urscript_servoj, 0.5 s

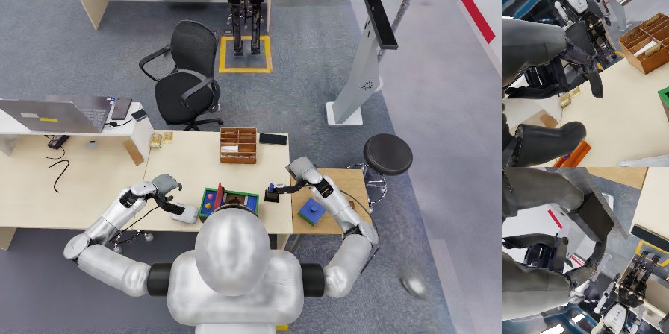R joints -47 -37 45 -93 50 39 1, 500 -241 229, 24 -21 -95, 85 52 11, 43, tips 48 118 110, 43 172 116, 15 109 55, -1 115 59, -24 114 57. L joints -42 61 -48 -107 -29 -31 -10, 390 293 235, 12 0 -99, -76 65 -9, 36, tips 42 -119 95, 44 -151 129, 17 -105 64, 1 -110 63, -23 -110 63. Camera -118 -38 1402, 48 0 -88, 1 -100 0
servoj([-0.8222, -0.6426, 0.7938, -1.6284, 0.8680, 0.6888, 0.0190]) # right
rq_move(141) # right
set_thumb([0.048, 0.118, 0.110]) # right
set_index([0.043, 0.172, 0.116]) # right
set_middle([0.015, 0.109, 0.055]) # right
set_ring([-0.001, 0.115, 0.059]) # right
set_little([-0.024, 0.114, 0.057]) # right
servoj([-0.7355, 1.0639, -0.8380, -1.8691, -0.5073, -0.5335, -0.1743]) # left
rq_move(155) # left
set_thumb([0.042, -0.119, 0.095]) # left
set_index([0.044, -0.151, 0.129]) # left
set_middle([0.017, -0.105, 0.064]) # left
set_ring([0.001, -0.110, 0.063]) # left
set_little([-0.023, -0.110, 0.063]) # left

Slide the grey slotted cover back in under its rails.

servoj([-0.7740, -0.4961, 0.9715, -1.6405, 0.9963, 0.5723, -0.0798]) # right
rq_move(255) # right
set_thumb([0.048, 0.117, 0.110]) # right
set_index([0.043, 0.171, 0.116]) # right
rq_move(142) # left
set_thumb([0.042, -0.119, 0.094]) # left
